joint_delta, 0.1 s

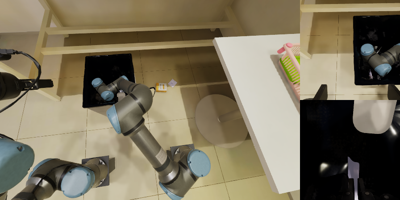R joints 123 -22 67 -115 -92 29, 499 197 -580, -24 -22 -95, 10 -97 20, 8. L joints 72 -126 111 -101 -80 -16, 373 345 80, 49 0 -87, 0 -100 -1, 88. Camera 112 -12 512, 34 -10 -93, -13 -99 6

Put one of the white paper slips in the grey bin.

R501499501499500500492
